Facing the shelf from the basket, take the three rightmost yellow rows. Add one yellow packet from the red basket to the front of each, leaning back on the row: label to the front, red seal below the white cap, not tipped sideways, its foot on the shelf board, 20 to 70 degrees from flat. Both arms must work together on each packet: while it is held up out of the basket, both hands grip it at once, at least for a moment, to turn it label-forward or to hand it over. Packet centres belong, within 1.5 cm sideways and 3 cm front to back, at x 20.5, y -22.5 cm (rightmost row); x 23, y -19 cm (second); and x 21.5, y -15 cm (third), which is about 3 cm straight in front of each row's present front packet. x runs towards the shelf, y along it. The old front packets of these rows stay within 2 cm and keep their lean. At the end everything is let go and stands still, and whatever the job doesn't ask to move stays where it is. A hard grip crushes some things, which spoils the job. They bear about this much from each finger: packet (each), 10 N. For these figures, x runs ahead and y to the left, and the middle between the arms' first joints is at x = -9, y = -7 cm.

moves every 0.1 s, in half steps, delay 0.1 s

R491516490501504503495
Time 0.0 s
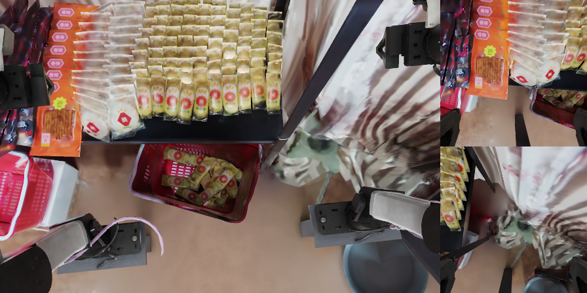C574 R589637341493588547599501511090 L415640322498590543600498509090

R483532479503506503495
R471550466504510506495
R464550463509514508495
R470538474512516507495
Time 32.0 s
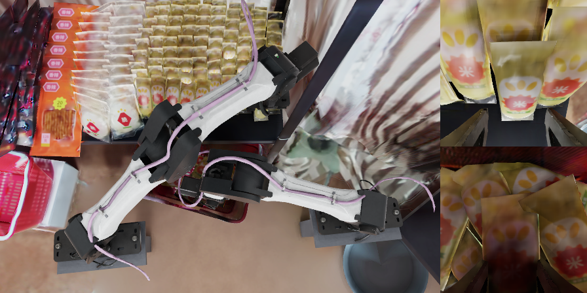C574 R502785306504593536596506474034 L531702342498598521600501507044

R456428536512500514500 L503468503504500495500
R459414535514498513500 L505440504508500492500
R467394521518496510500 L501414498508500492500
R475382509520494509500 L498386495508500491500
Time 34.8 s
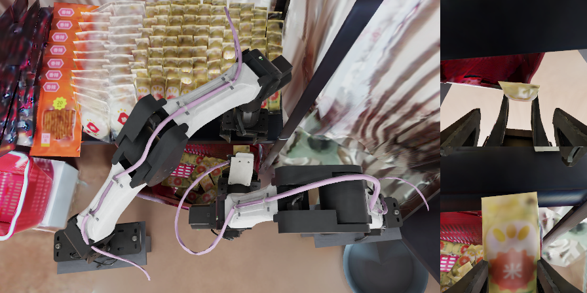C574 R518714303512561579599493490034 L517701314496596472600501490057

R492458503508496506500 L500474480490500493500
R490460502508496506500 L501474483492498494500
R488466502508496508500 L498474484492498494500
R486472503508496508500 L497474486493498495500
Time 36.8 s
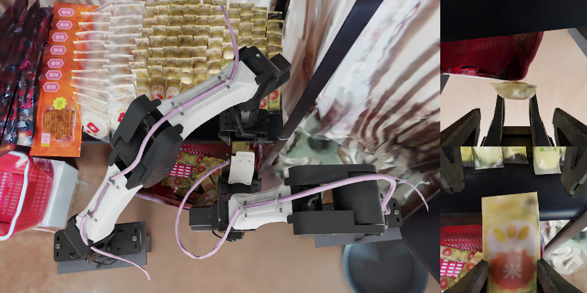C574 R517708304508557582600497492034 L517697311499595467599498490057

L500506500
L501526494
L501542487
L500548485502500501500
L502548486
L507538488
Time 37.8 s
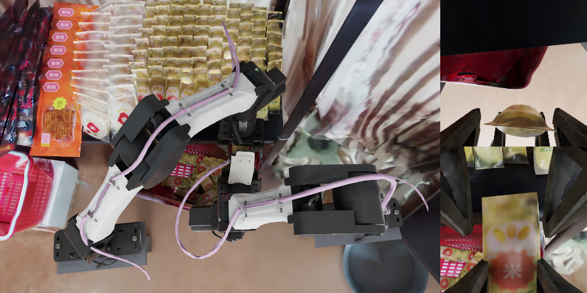C574 R517708304508557582600497492034 L516707309499594467600498490057

L503514488
L503510488500498500495
L504506491501500498495
L504504491500500500495
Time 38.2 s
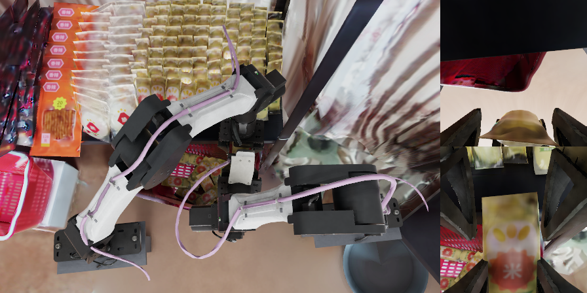C574 R517708304508557582600497492034 L516708309499595468600498491054

L502502490500500500495
L502502490500500500495
L502502490500500500495
L502502490
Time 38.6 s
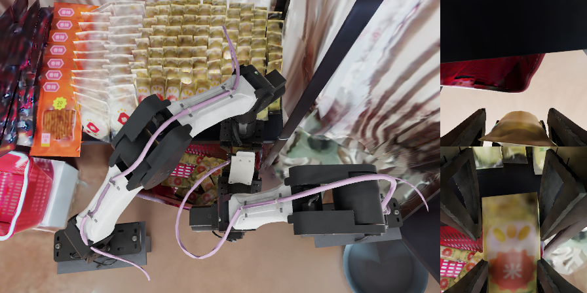C574 R517708304508557582600496492034 L516709309499595468600498491048

L501500492
L502498494
L501496498
L500494500
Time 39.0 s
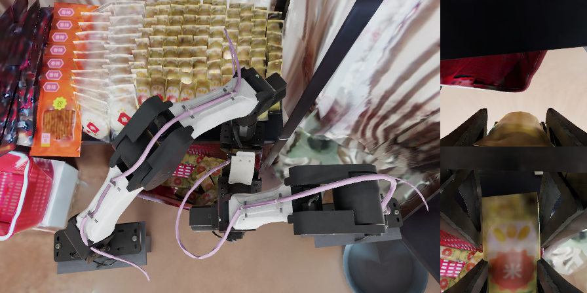C574 R517708304508557582600496492034 L517710307499595468600498490046

L502494501501498498495
L502492501501500498495
L502492501501500498495
L502494501501500498495
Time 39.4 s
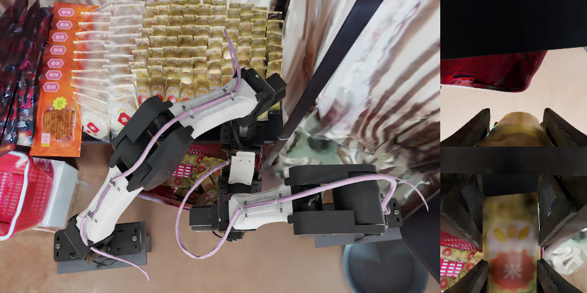C574 R517708304508557582600496492034 L516710307499595468600498491041

L500496500500500500495
L500498500500500500495
L500500500500500500495
L500500500500500500495
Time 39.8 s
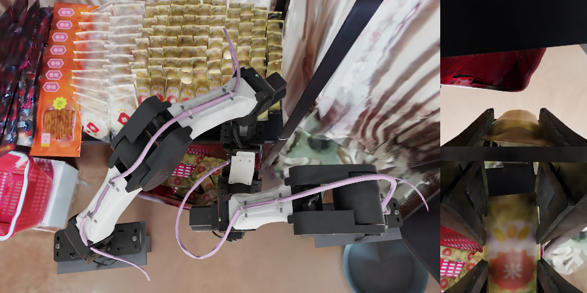C574 R517708304508557582600496492034 L517709307499595468600497491035

L500500500500500500495
L500500500500500500495
L500500500500500500509
R499498497
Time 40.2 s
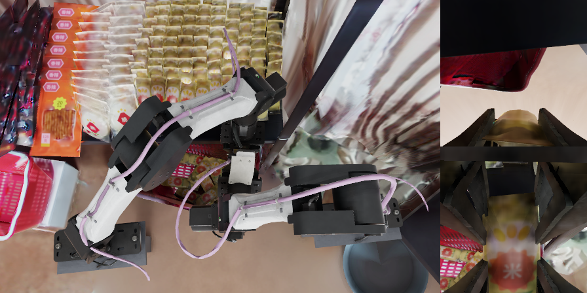C574 R517708304508557582600496492034 L517709307500595468600497491034

R500496496
R500492496
R499490493
R499490493
R498492495
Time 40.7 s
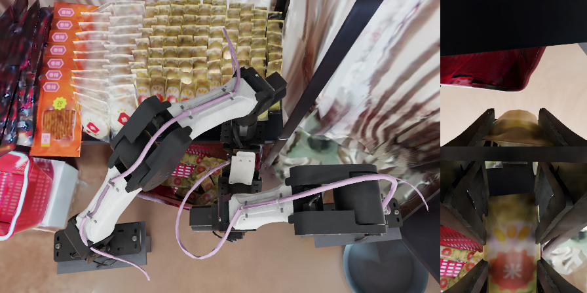C574 R517708304509557582600496492034 L517709307500595468600497491034

R496492494 L497504501
R495492496 L497504503
R495492496 L497504503
R494494498 L497504503
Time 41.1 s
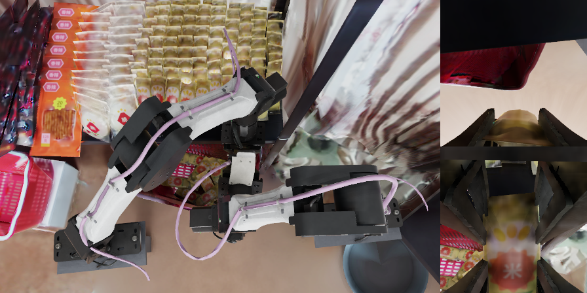C574 R517708303509557581600495492034 L517708307500594467600497491034

R496494500 L498504504
R497496501 L498504504
R497496501 L498504504
R497496501 L498504504
R497496501 L498506504
R497496501 L500506504
R497498501 L500506504
R497498501 L500504504
L500506504
L501504503
L501504503
L500504504
R498494499 L500504504
R498492499 L501504503
R497488497 L501504503
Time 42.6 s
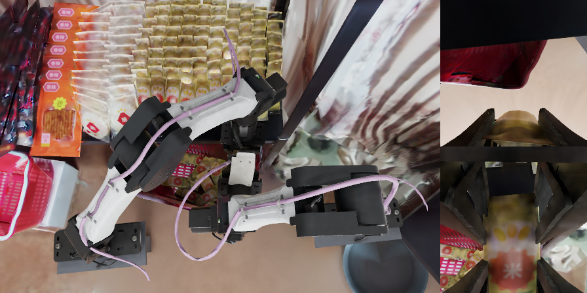C574 R517707303509558581600496492034 L517708306500594467600497491034

R498486495 L499504502
R498484495 L499504502
R500484496
R499488497
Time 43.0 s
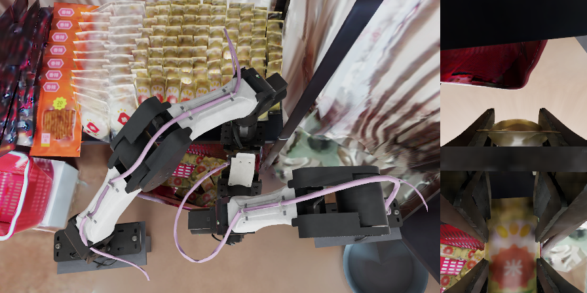C574 R517706302509558581600496492034 L517708306500594467600497491034

R501490498
R501494498
hold
hold
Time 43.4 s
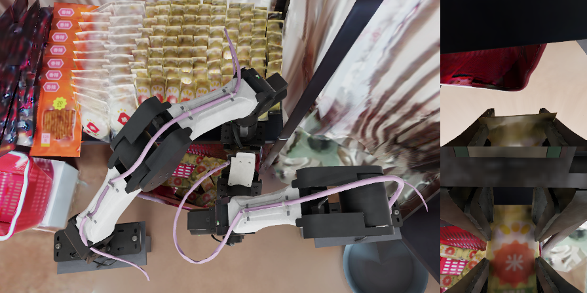C574 R517705302509558581600497491034 L517708307500595468600497491034

hold
hold
hold
R500502500499500497521
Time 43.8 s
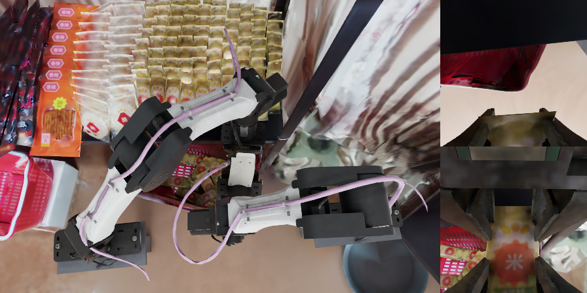C574 R517704302509557581600497492034 L517708307500595468600497491034

R500502500499500497521
R502504501498500499512 L499500493
R507508503 L496496489493498501500
R508508501 L495494487493500501500
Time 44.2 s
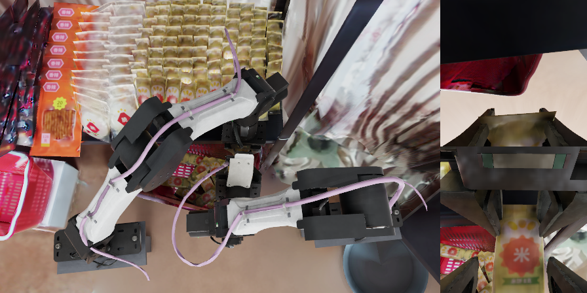C574 R515703302508557582600497493054 L518709308500596470599497490034

R508510501 L494494489495500502500
R507504494 L494494493495500502500
R504498485 L496492498
R503486468 L502488512
R499474456 L504484526
